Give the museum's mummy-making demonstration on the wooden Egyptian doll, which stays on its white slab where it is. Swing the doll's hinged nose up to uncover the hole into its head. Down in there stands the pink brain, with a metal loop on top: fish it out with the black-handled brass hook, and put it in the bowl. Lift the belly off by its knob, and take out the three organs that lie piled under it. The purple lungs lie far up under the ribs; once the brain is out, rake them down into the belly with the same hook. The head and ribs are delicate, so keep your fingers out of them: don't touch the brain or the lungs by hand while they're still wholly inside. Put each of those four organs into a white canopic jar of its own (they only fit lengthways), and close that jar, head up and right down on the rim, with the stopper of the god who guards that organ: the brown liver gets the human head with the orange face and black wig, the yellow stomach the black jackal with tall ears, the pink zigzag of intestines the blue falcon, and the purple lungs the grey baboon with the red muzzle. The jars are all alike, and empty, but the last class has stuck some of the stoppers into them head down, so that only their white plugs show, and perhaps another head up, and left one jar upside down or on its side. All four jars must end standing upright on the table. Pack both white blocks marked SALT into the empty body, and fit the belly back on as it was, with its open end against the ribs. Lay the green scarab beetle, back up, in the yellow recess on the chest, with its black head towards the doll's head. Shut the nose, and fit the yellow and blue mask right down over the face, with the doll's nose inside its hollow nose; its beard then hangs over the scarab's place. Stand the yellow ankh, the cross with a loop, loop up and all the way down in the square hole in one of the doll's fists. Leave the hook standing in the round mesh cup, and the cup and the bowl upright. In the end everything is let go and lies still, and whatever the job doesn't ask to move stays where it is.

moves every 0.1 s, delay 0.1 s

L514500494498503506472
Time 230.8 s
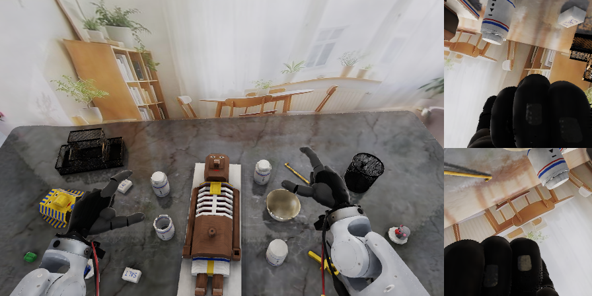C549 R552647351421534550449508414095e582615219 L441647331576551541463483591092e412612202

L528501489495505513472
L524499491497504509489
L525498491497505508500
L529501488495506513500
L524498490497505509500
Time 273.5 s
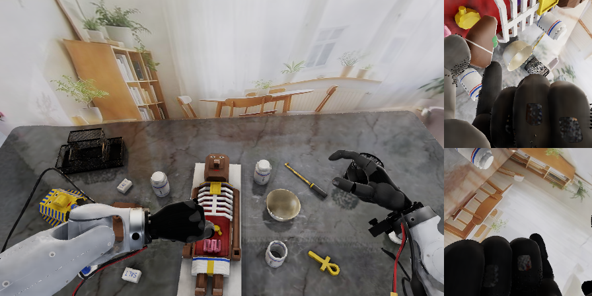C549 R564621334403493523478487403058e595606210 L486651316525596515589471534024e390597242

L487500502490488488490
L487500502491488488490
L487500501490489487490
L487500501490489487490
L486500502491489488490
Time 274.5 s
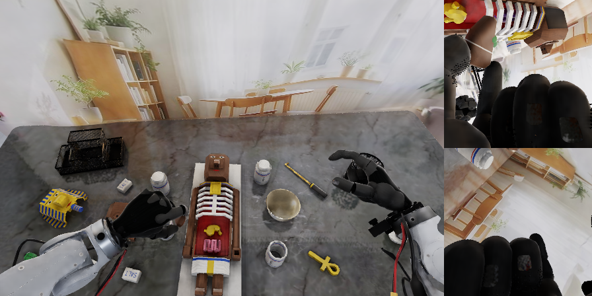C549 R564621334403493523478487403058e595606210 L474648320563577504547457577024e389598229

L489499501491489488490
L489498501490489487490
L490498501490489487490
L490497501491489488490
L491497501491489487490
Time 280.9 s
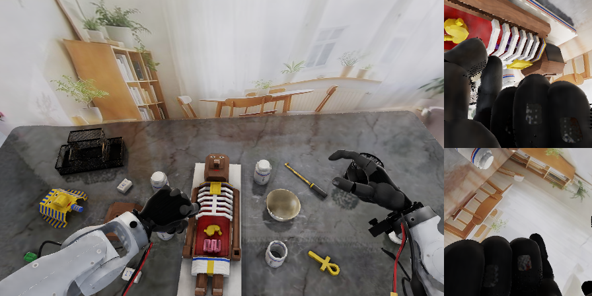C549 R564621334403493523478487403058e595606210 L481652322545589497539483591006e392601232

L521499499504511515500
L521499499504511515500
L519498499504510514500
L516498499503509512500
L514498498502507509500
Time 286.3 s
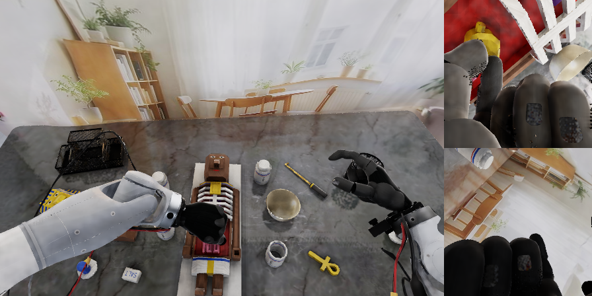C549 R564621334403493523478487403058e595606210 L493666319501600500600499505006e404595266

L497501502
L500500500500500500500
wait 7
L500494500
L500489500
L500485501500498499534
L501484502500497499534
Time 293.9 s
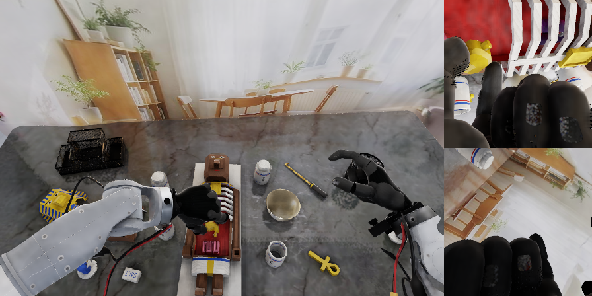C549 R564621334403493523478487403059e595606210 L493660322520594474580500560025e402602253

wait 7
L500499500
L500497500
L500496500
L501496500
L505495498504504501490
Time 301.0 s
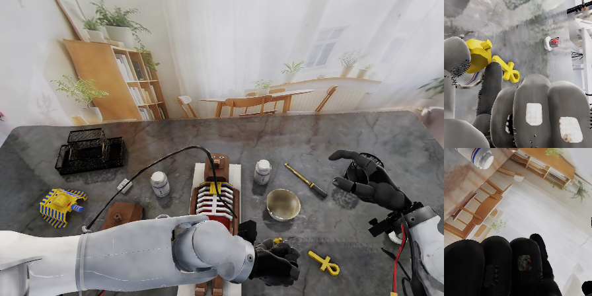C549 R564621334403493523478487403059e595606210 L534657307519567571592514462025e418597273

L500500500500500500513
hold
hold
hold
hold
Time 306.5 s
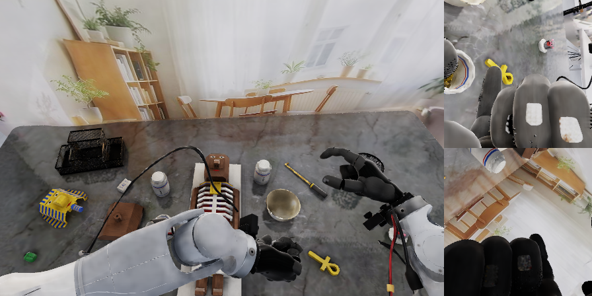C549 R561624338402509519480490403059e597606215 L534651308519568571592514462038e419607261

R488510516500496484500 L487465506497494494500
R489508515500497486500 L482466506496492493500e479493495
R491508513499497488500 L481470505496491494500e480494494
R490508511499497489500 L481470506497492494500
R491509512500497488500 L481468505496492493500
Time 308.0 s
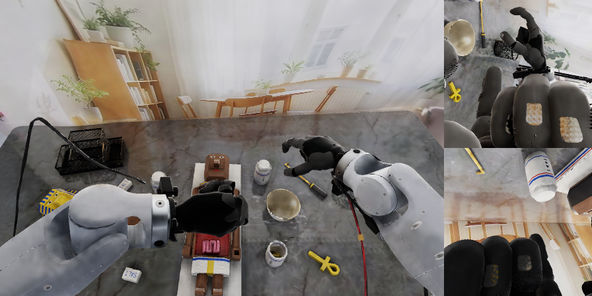C549 R547639357432573506491500400059e597604240 L500616317516578561597475507038e395602240

R488509512499497489500 L463497508496491494500
R488509512499497488500 L463497508496491494500
R487509512499497488500 L463497508495491494500
R487508512500497488500 L463497508495490493500
R488509512500497488500 L463497508495490493500
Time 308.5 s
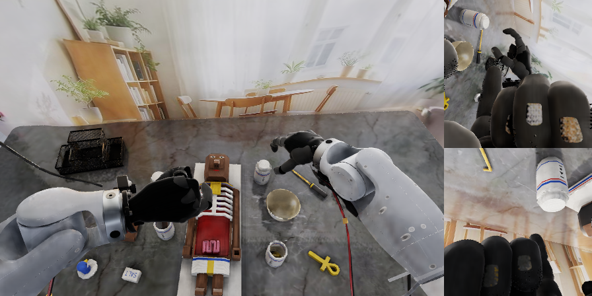C549 R542644363450587503496501400059e593604250 L482614321516581557590464525038e387596229

R488509512499497488500 L462498508495491494500
R487509512499497488500 L461499509495491494500
R487509512499497488500 L462500508495490494500
R487510512499497488500 L462500508495490494500
R491505507500498493500 L463503508495491494500
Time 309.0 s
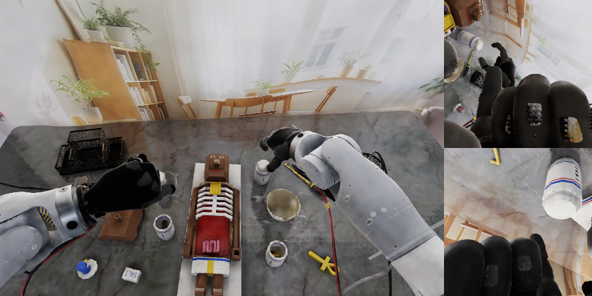C549 R537649368471596500501500400059e587603259 L464613325518583552579456543038e382590220

R495501502 L462506508495491494500
L463507507495491494500
L463508507495490494500e502500486
L463510507495490494500e504503487
L466510506496491494500
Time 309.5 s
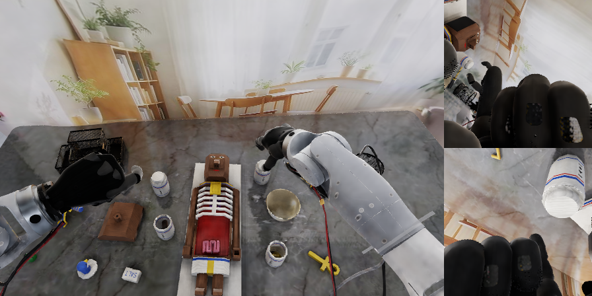C549 R536650370475597500502501400059e585603261 L448615328520585548567452557038e381587214

L478507504497495496500
L482505504497496496500
L483504504498495496500
L483504504498495497500
L486503502498497498500
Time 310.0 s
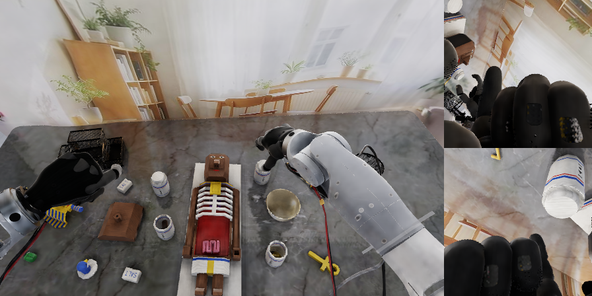C549 R536650370475597500502500400059e585603261 L435618331522586546556451567038e382588211

L488503502498497498500
L491503502499497498500
L492503501
L492502501499498499500
L492501502498498498500
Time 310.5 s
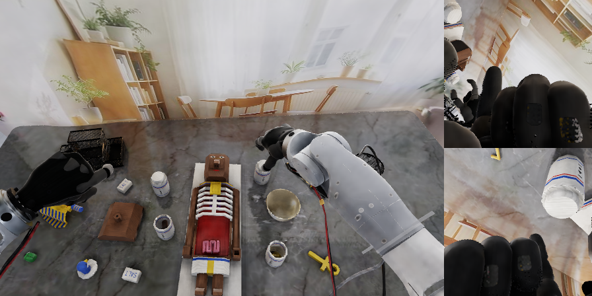C549 R536650370475597500502500400059e585603261 L430619331523586545552450570038e382588210

L493502502
L495501501
hold
hold
hold
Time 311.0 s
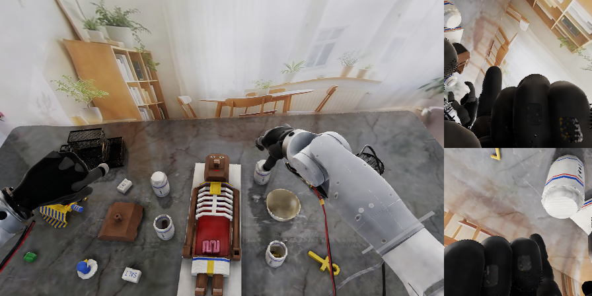C549 R536650370475597500502500400059e585603261 L428620332523587544550451571038e382588210

hold
R500507500
R500513500
R500515499
R500513498499500500494
R499511499500500500494
R499509499
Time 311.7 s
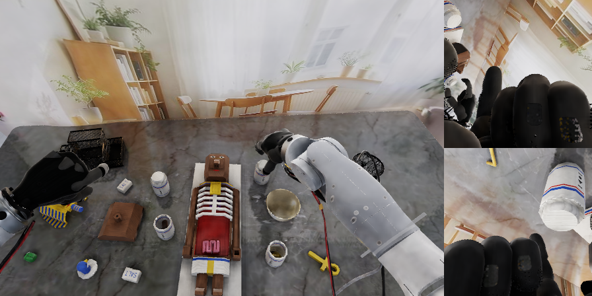C549 R536655370475597500502500400056e584603261 L428620332523587544550451571038e382588210

R499508499
R499508499
R499508500
R499506499
R499503499
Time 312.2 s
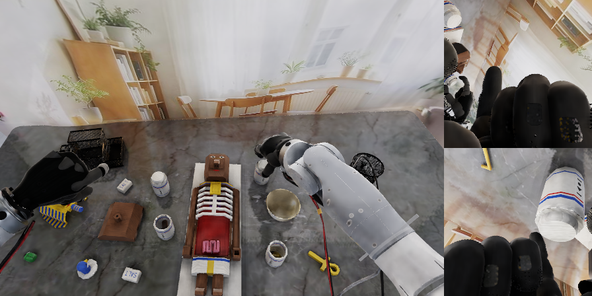C549 R536659370475597500502501400054e583604261 L428620332523587544550451571038e382588210

hold
hold
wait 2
R500501500500500500467
R500500500500500500467
R501500500499500500482
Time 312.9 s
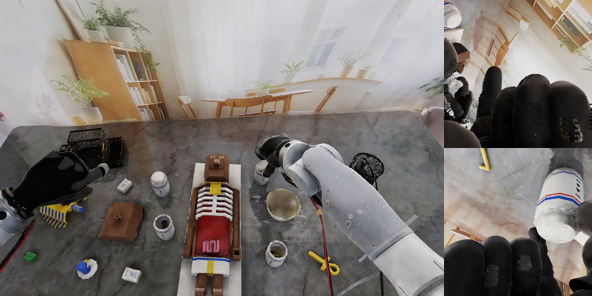C549 R535659370475597500502501400042e583604261 L428620332523587544550451571038e382588210

R501500500499500500482
R501501500500501500482
hold
hold
hold
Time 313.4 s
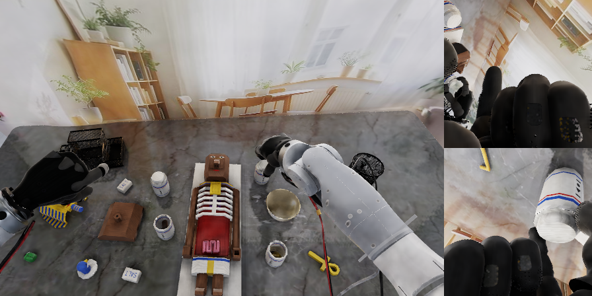C549 R535659370475597500502501400042e583604261 L428620332523587544550451571038e382588210

hold
R500489499
R500479500
R501470502
R501468503
R501468503
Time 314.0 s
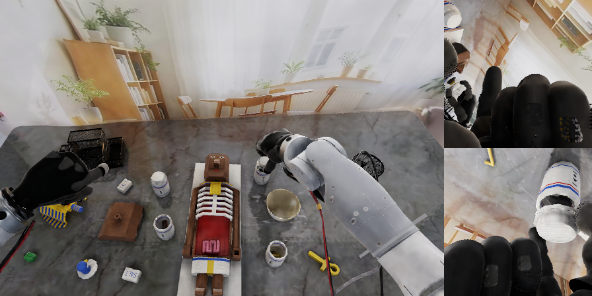C549 R535654369475597499501499400042e584604261 L428620332523587544550451571038e382588210

R501469502
R501479502
R501490503
R501497501
R501498501
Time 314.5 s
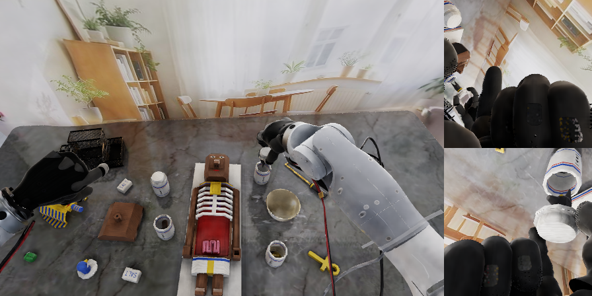C549 R535643369475597500502500400042e586602262 L428620332523587544550451571038e382588210

R501498501
R501498501
R501498501
R501498501
R501498501
R501498501
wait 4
R500498500
R500496500
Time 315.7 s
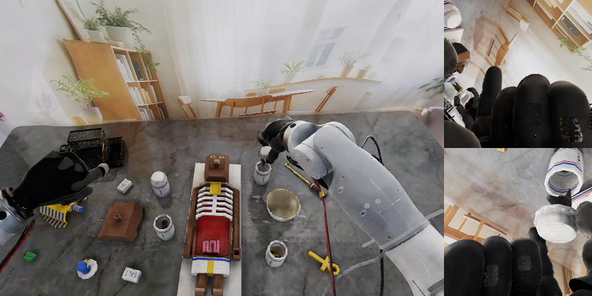C549 R535643369475597500501500400042e586602262 L428620332523587544550451571038e382588210

R499494500
R499494499500500501490
R498493497499501506490
R498493494498503511490
R498493492497504515490
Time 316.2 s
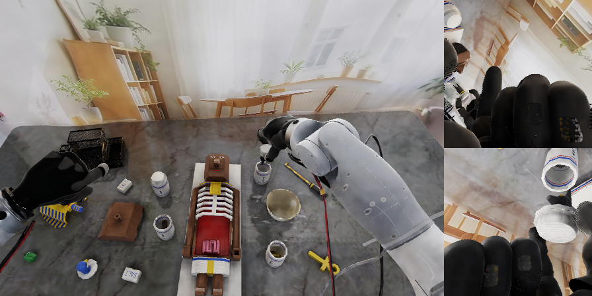C549 R535640369471596499501500400042e586601262 L428620332523587544550451571038e382588210

R497493491496504517490
R498493490496505518490
R498493490497505518490
R498493490497505518490 L511499502495500493500
R497493490496505518490 L522497503490501486500
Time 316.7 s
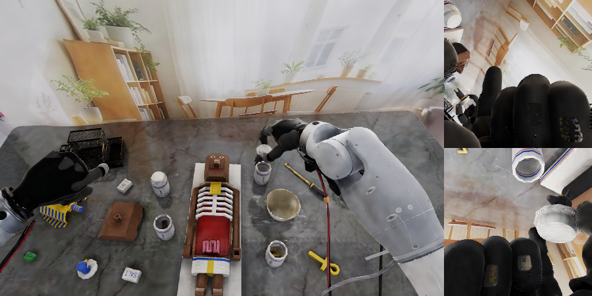C549 R532636364441581496495491401042e588605255 L428620332525587542549451572038e383589210

R497493490496505518490 L527496505490502484500
R495493489496505518490 L526496505490501485500
R495494489496505518490 L526497505489501485500
R495494490496505518490 L527497505489502484500
R496494490496505518490 L527497506490501484500
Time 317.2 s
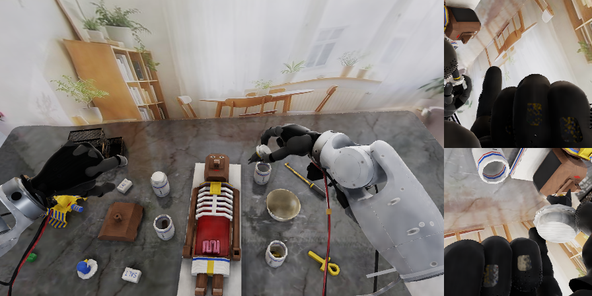C549 R530631359418557497491482402042e587609247 L441618334550583525537454581038e386595216

R496494489496505519490 L527497506490501484500
R496494489496505519490 L528497505489502484500
R495494489496505518490 L527497505489502485500
R495494489496505518490 L527497505489501485500
R495494489496505519490 L527497504489501484500
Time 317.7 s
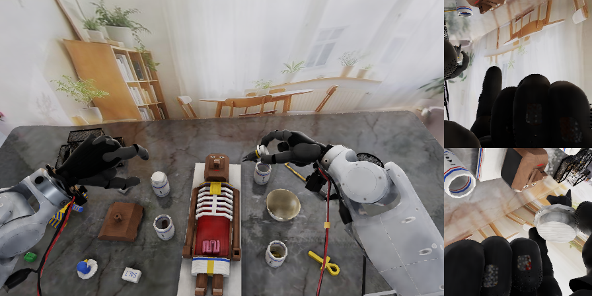C549 R528627354404527501491472405042e583613239 L455616336573568508526461588038e392602222

R496495490496505518490 L527498504489501484500
R495494490496505518490 L527498505489501484500
R495494489496505519490 L528498505489502484500
R495494489496505519490 L528498505489502485500
R495495489496505518490 L527498505489501485500
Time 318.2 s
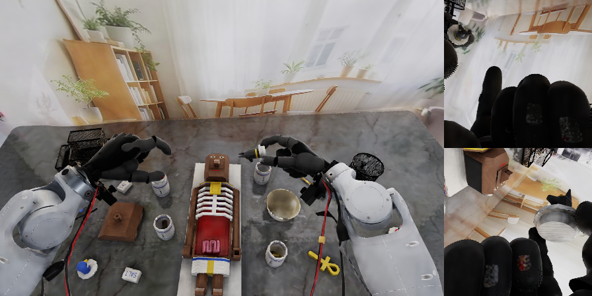C549 R526623349400495508495463407042e576618231 L468614338590544495519473595038e401609227

R495494489496504518490 L528497504489501484500
R495494489495504518490 L528498504489502484500
R495494489495505518490 L528498504489502484500
R495493489496505519490 L528498504489501484500
R495494489496505519490 L529498504489501485500
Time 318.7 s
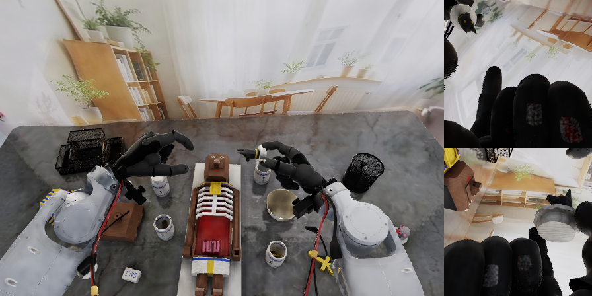C549 R523619343408464517501455411042e567620222 L481613340598514487515487598038e410614231

R495494489496505518490 L529498504489502485500
R495494489495505518490 L528498504489502484500
R495494489495505518490 L529498503489502485500
R495494490496504517490 L528498502490502487500
R496497493497503512490 L520498501494501491500
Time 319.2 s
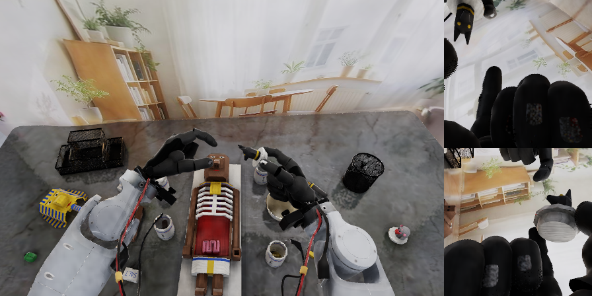C549 R521614338426438527510451413042e556621214 L495611342598484485516502599038e422618234

R498499497499502505490 L515498500497501496500
L514497500498500498500
L514496499
L513496498499501498500
L511497498
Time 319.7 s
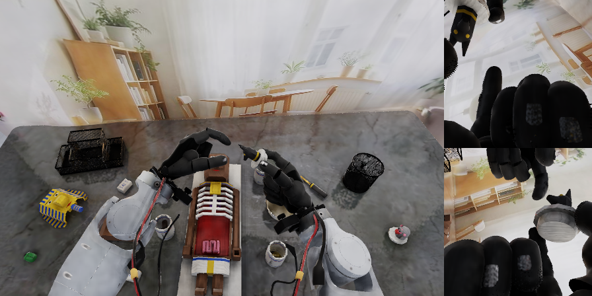C549 R521614337431434529511450414042e553621212 L502610342596476486516506598038e427620235

L510498499
L509498499
L509498499499500499500
L508497499
L505498499
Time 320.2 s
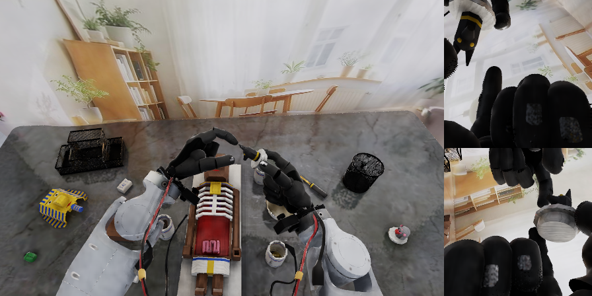C549 R520614337431433529511450414042e553620211 L505609342596474486517507598038e429620235

L502499499
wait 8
L508499499
L513497498
L514496498501500500500
L511496499501499500489
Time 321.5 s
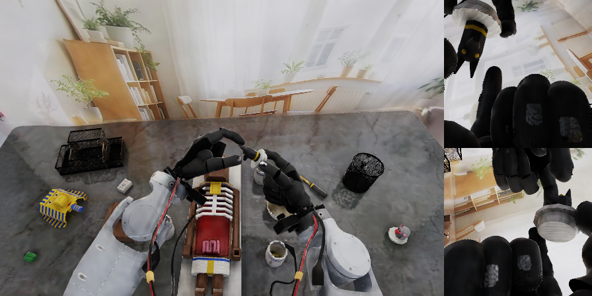C549 R520614337431433529511450414042e553620211 L510609341596475486517507598038e431620235

L509497499500499500489
L507497498
L506498499
L507498499
L507498499
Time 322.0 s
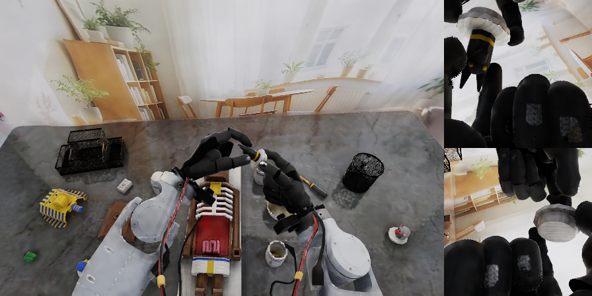C549 R520614337431433529511450414042e553620211 L513607340596475486516507598029e433621235

L505498499
L502498500
hold
hold
hold
L500499501500500500472
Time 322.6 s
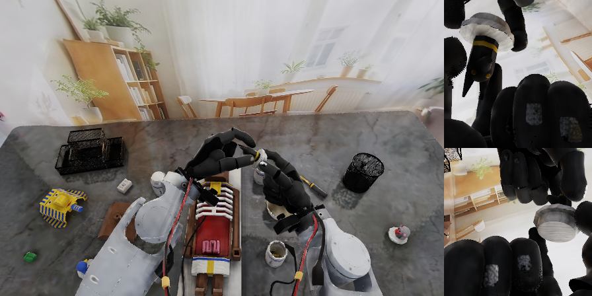C549 R520614337431433529511450414042e552620211 L515607340596475486516507598029e434621235

L500500500500500500472
L500500500500500500486
L500500500500500500486
L500500500500500500486
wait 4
R500500500500500500523
R500500500500500500523
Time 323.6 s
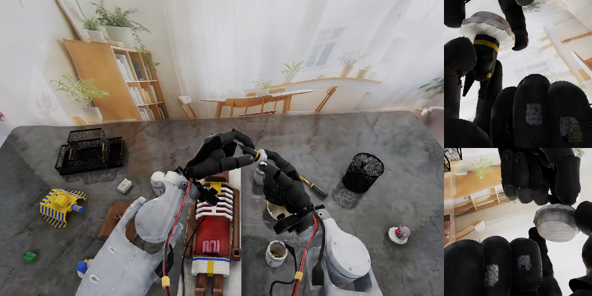C549 R520614337431433529511450414042e552620211 L515607340596475486516507598018e434621235

R500500500500500500515
hold
hold
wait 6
R508508497 L498498501
R515515494 L496497501
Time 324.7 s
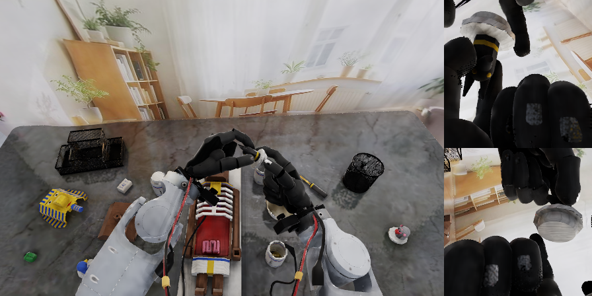C549 R520614337431433529511450414058e552620211 L515607340596475486516507598018e434621235

R523519494499501497500 L494497501
R525517495500501495500 L494498501501500501490
R530511498502502490500 L499505495502502506490
R533507501502503486500 L504512489504503510490
R536502503503503484500 L510518483506505513490
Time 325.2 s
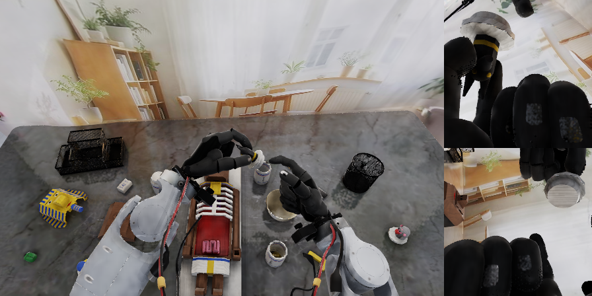C549 R530620335427438529507451413058e558620210 L514607339596478485517506598018e433621235

R537500503503503483500 L513522479507506515490
R538500504504503482500 L514524478507507517490
R538499504504504482500 L514524477507507517490
R538500504504504482500 L514523478507506516490
R538499504504503482500 L515523478507506516490
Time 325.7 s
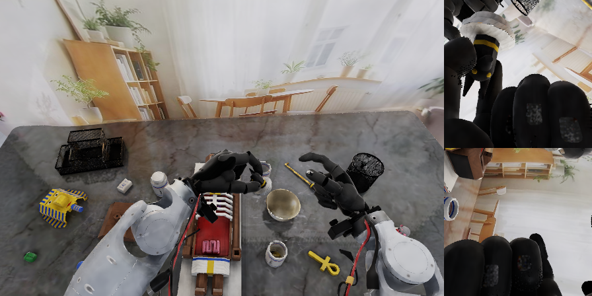C549 R549621336412462530487458410058e570618210 L521619329596511474526500597018e427620235

R538500504503503482500 L515523478507507517490
R538500504503504482500 L514523478507507517490
R524499503502503489500 L514523478507506516490
R510499501501501497500 L515523477506506516490
L515523477506507517490
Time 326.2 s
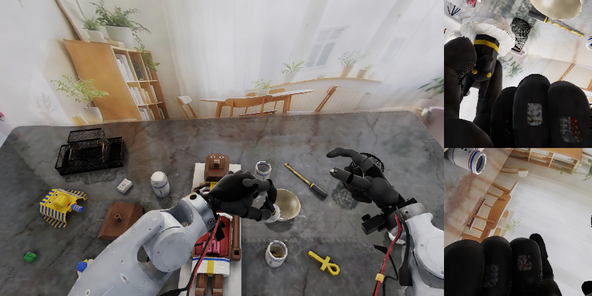C549 R563621338407483533474467409058e579615211 L528631318585543468536497593018e424619236

L514521478507507516490
L509512486504504509490
L508512488503503507490
L507514490504503509490
L508514488503504508490
